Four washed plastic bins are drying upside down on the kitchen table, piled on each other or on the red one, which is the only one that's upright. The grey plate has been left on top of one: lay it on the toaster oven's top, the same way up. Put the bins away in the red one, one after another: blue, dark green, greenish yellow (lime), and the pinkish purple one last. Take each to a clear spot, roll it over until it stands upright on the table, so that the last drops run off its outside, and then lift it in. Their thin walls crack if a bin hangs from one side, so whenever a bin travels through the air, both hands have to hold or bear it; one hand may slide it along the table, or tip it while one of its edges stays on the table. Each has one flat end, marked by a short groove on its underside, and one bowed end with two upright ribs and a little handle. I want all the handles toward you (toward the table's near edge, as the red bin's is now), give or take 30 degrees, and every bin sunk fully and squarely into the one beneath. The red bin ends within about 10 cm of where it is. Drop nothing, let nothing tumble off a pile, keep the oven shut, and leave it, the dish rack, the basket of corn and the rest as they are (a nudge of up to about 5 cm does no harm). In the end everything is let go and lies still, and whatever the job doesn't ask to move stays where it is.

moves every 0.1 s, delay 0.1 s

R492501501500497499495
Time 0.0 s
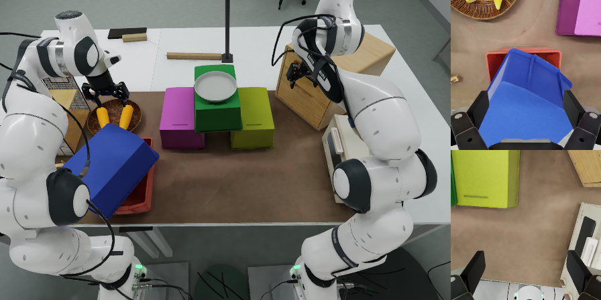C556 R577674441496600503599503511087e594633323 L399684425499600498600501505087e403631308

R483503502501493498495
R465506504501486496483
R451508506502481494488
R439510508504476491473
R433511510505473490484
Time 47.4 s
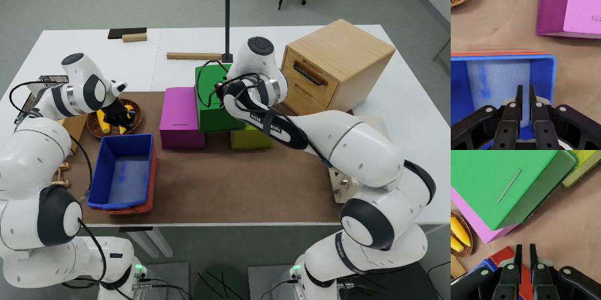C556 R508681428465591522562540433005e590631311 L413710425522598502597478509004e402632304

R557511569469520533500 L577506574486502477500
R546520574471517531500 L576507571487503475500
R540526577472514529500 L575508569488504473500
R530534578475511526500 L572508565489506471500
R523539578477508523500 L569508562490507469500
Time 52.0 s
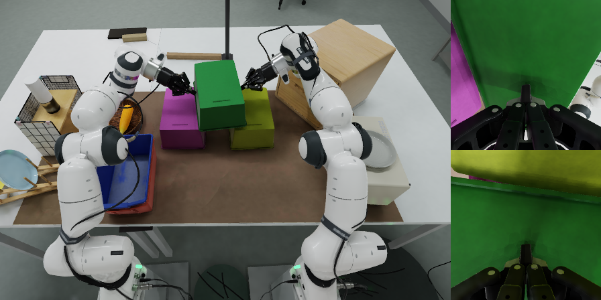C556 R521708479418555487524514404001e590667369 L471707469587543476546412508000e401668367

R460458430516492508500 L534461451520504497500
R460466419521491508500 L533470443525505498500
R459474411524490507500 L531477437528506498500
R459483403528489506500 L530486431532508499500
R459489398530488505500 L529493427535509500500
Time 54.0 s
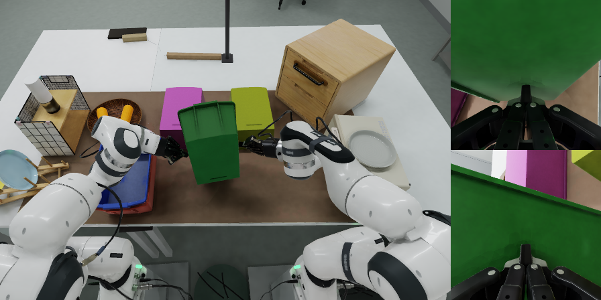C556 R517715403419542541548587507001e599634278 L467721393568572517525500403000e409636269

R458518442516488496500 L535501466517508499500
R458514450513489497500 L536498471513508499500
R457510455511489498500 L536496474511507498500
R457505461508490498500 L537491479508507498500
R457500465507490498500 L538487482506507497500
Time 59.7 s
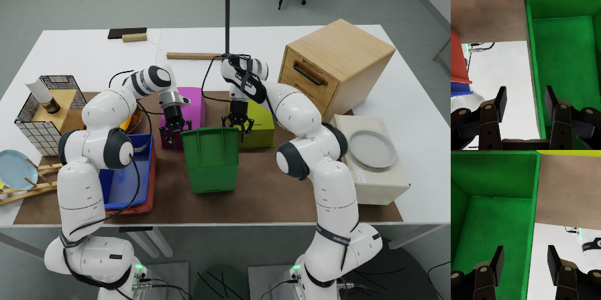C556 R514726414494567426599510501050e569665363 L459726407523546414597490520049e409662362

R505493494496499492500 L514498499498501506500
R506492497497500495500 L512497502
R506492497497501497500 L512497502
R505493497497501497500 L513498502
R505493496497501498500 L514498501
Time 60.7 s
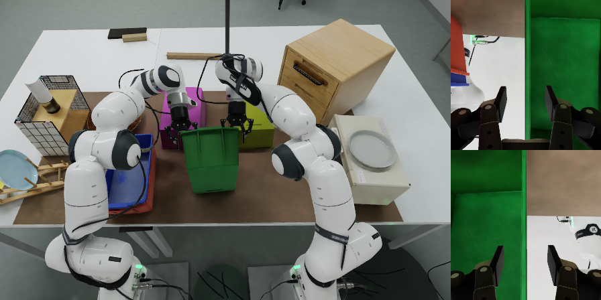C556 R516725412501565424600501502050e566669364 L462726407517546413598499518049e413665364

R498500499
R498500499
R498499499
hold
hold
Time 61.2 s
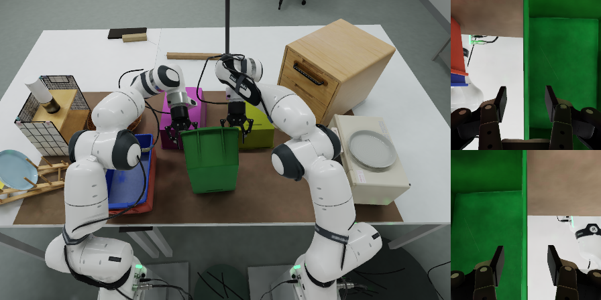C556 R516725412501565424600501502050e566669364 L463726407518545413598499519049e413666365

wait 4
R499505494 L502504492
R499510489 L503507486
R499513484 L504510481
R500515481 L505511479
R501510482 L504508482
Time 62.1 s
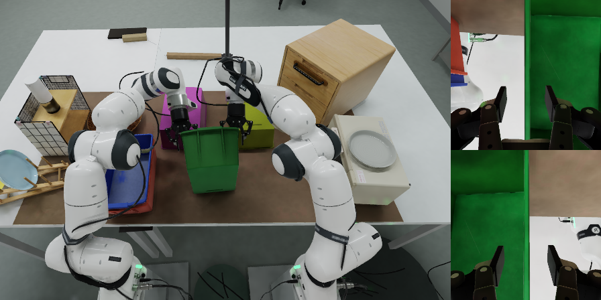C556 R515727411500564423600501501050e566668364 L463727405518543411598499519049e413665364

R503506484 L502505485503500500500
R504503487501499501460 L501503489504500500460
R504502490501499501460 L501502492504500499460
R504502493502499501460 L501502494504500499460
R503502494502499501466 L500503495504501499468
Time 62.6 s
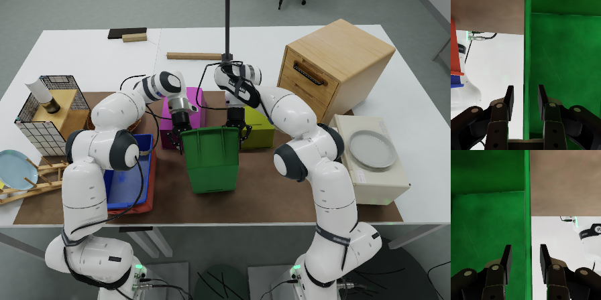C556 R515729408500563423600500500018e567664361 L464728402518542411598500520017e413663362

R503502494502498501483 L500503496504501499482
R501502495502498501490 L502503496504500499490
R501502495501498501491 L502503497504500499490
R501502496501499500491 L501504498503501499490
R501503497 L501504499503501499490
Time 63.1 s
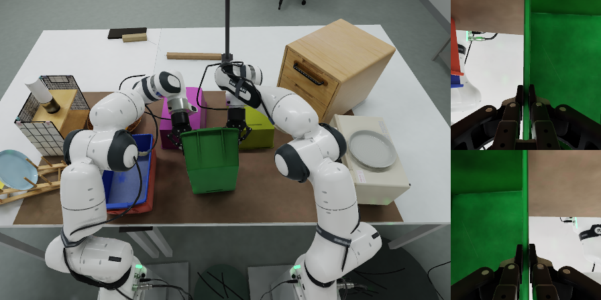C556 R515729407500564423600501501010e567663360 L464728400518544412598500520010e413661361

R501504498 L501505500
R501504499 L501505501
R500504500 L500504502
R500497500502499500491 L500498501503500501490
R499490499505499500491 L499491500505500501490
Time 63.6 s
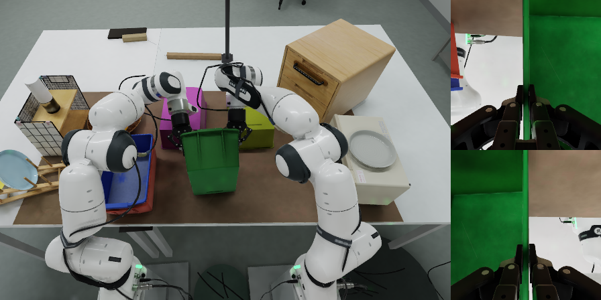C556 R516729406500565424600501501010e567660358 L464728400518545413598499519010e413658359

R497478496511500501491 L498479497511500501490
R496466493516500502491 L496467494516500502490
R494458490522501503491 L495459491522500502490
R493454485526501503491 L494455487526500503490
R493461482529502503491 L493461485530500503490
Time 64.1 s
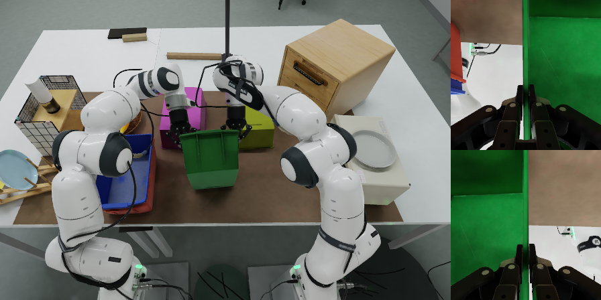C556 R515723407501577436600502503010e570652350 L463723401516560422598497518010e413651350

R492470480531503504491 L492470483532500503490
R491482480533504504491 L491482483533500503490
R491491481534505504491 L492490484534500503490
R492497482535505504491 L493497485535500502490
R493500482536505504491 L494500486535500502490
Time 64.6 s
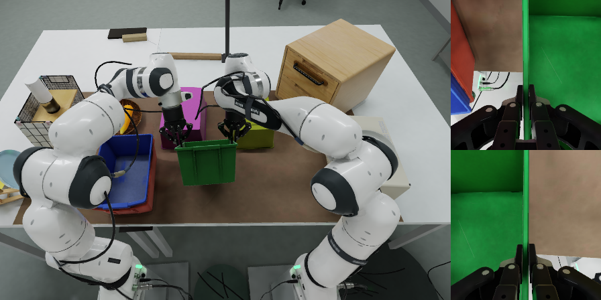C556 R512716406497597475600505504009e581635325 L460716400511588455599494513010e411635322

R495502483535505504491 L495502486535500502490
R496504484535504504491 L497503487535500502490
R498507485533503504491 L499507487533499501490
R499510487531503504491 L500510487531499501490
R501516488528503504491 L501516487528498500490
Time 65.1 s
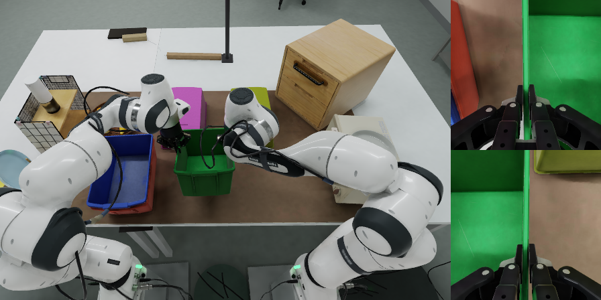C556 R510720402493598520600506505009e594630303 L458720399508600498599493507010e407631292

R501519491525502503491 L502520487526497500490
R502522493521501503491 L504523487522496500490
R503523495518501502491 L504524488518495500490
R503521498515501502491 L504523489514494500490
R503518501512501502491 L505521491511494499490
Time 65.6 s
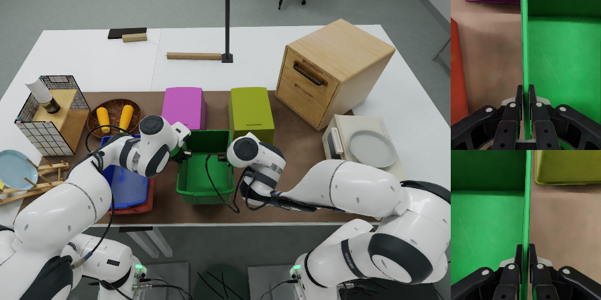C556 R511733396490588546599508507010e598631293 L459732394507596527600492502010e406634273

R503513503509501501491 L504516493507493499490
R502508505506501501491 L504512495504493499490
R502505507504501500490 L503508496501493499490
R503507506 L504507496499494499490
R504507506 L505506496498494499490
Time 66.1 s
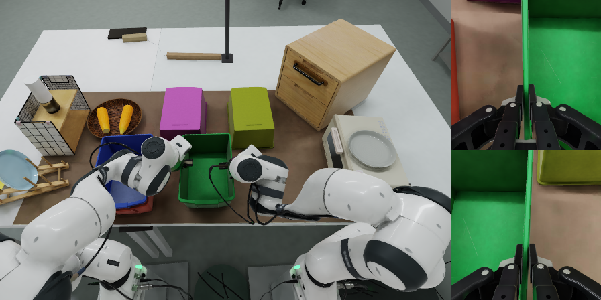C556 R511738394486583554599510510010e596631290 L459738392507593536600492503010e406636269

R504507506 L505506496498494499490
R504507506499502498520 L505506496497494499520
R504507506499502498520 L505506496497495499520
R504507506499502498520 L505506496496495500520
R502503508500502499511 L505504497496494499510
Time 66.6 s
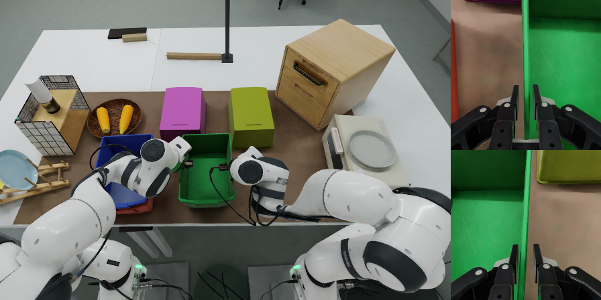C556 R512740393487583554599509510025e595631290 L459739391507592538600492503025e406636268

R498496512 L505502499497495499500
R497493512 L503501501497496500500
R495492510 L502499502497498500500
R495494507 L502498502
R496497504 L502498502
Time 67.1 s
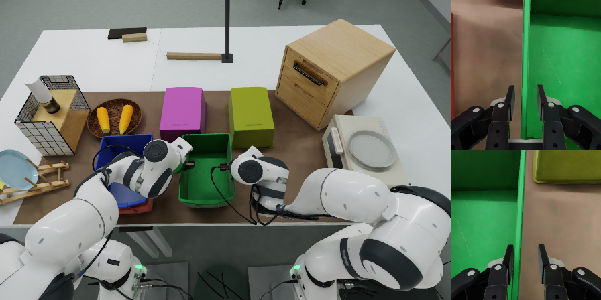C556 R512740395488583554599509509030e594631291 L460740390506593536599491508030e407636269

hold
hold
hold
R502500499
R502499499
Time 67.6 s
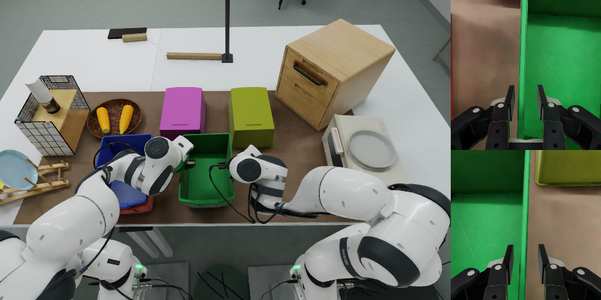C556 R511740396487583554599510509030e593631292 L460740391506594535599491508030e408636270

R502499499
R501499499
hold
hold
hold
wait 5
